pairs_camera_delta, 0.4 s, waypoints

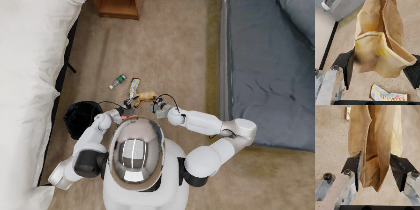R -26 -41 1225, -44 -36 82, -4 -91 -42, 36. L -134 -35 1227, 69 -47 56, 13 83 54, 57. Camera 1438, 1 -29 -96

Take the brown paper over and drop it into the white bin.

R: position x=+8 y=+6 z=-16 rotation rx=-0.3 ry=-0.1 rz=+0.2 grip=+37 | L: position x=+0 y=+1 z=+1 rotation rx=-0.1 ry=+0.0 rz=+0.1 grip=-41
